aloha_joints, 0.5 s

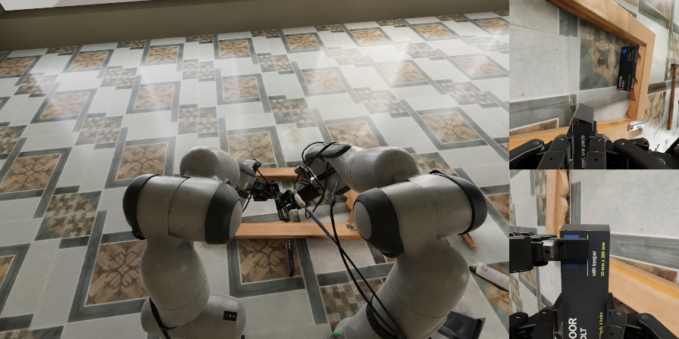R joints 26 10 -16 -136 62 123 -48, 437 -2 152, -15 70 -70, 14 -69 -71, 48. L joints -4 8 -8 -139 -76 139 39, 494 20 155, 15 -69 -71, 15 -69 71, 18. Camera -127 70 1091, 63 4 -77, 4 -100 -2
[-0.065, 0.139, -0.145, -2.421, -1.318, 2.434, 0.681, 0.21, 0.460, 0.177, -0.277, -2.373, 1.081, 2.143, -0.839, 0.54]

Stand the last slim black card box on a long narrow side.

[-0.065, 0.135, -0.145, -2.424, -1.318, 2.433, 0.680, 0.19, 0.459, 0.176, -0.277, -2.373, 1.081, 2.143, -0.840, 0.99]
